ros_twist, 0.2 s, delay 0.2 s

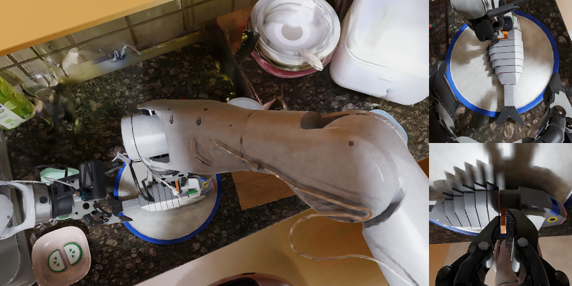R 419 21 60, -14 1 -99, -14 -99 1, 6. L 422 125 130, -7 -84 -53, -98 14 -11, 103. Camera 238 -5 812, 31 -12 -94, -35 -94 0

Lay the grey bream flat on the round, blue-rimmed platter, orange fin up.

right_twist: {linear: {x: 0.001, y: -0.001, z: -0.013}, angular: {x: 0.00, y: 0.00, z: 0.00}}
right_gripper: {position: 0.000}
left_twist: {linear: {x: 0.000, y: 0.000, z: 0.000}, angular: {x: 0.00, y: 0.00, z: 0.00}}
left_gripper: {position: 0.102}
